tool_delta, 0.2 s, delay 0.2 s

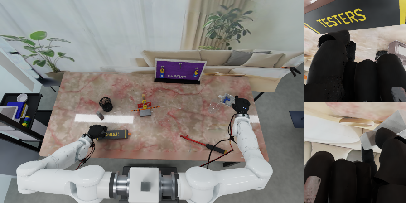R 549 1127 559, -32 72 61, -58 36 -73, 12, tips 7 -143 185, 13 -155 178, -26 -133 97, -14 -131 88, 7 -125 77. L -326 1252 389, 53 85 4, -6 -1 100, 7, tips -32 141 188, -29 142 179, -41 124 94, -31 125 85, -12 122 85. Camera 1326, 0 89 45, 100 0 0

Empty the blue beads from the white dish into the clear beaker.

R467510493517531470488t500500500i500500500 L500500500500500500499t500500500
